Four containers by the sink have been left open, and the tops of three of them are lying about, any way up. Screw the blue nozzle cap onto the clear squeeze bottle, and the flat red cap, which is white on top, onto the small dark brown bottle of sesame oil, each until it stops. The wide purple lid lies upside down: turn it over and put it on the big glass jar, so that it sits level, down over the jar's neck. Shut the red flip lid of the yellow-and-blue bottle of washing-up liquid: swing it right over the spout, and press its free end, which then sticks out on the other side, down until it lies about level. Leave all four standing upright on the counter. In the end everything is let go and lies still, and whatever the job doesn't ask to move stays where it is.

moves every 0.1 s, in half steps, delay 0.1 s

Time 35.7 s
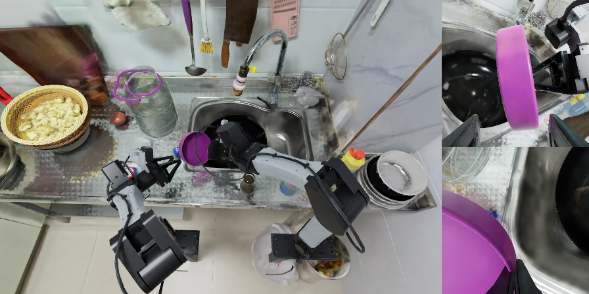C561 R487686355444568547582554520002 L462674339572514568563445445051

R498496502 L525514511469494475500
R498496502 L517516513469492477500
R498496502 L507512512477492485500
R498496502 L503510512483492489500
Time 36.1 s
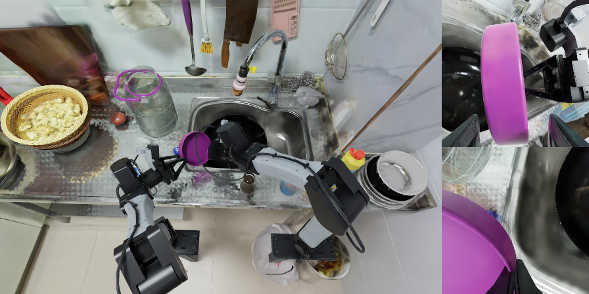C561 R487686355444568547582554520002 L466675340573513567558436450051

R498496502 L498508508488494493500
R498496502 L496508506490494494500
R498496502 L496508504492496498500
R500496502 L496508504494496500500
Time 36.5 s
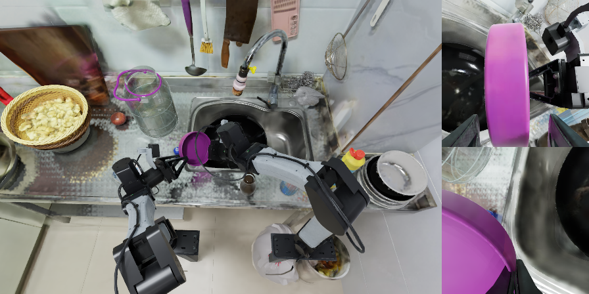C561 R487686355443567547582554521002 L466675341572514568557432453051

R500496502 L496506504
R500496502 L496502506
L496502506
L496502506
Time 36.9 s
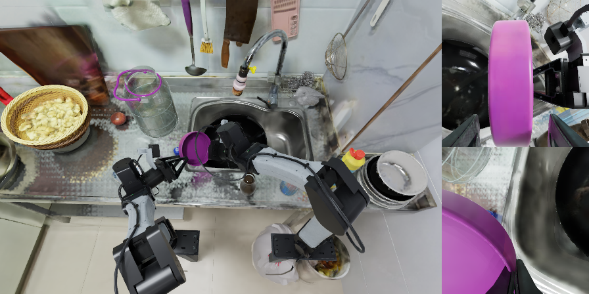C561 R487686355443567548582554521002 L466676341572514568557431455051

R498496502 L496502504
L496502504
L496502504
L496502504
L496502504
L496500504
L498500504
L498498504
L498498504
